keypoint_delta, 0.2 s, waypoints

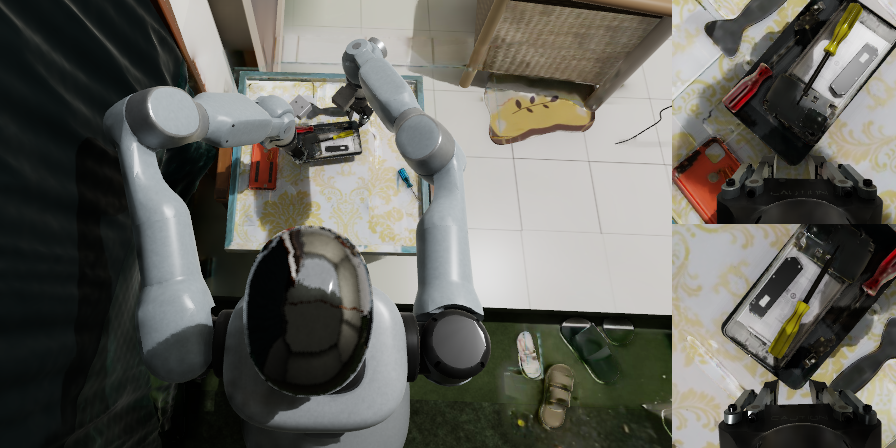R 64 1235 699, -2 100 4, -74 -4 67, 34. L -105 1232 583, 11 99 12, 74 1 -67, 35. Camera 1278, 1 95 30, 100 -1 0

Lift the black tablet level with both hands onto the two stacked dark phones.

R480506492482500507502499487 L510499505495498514517498494
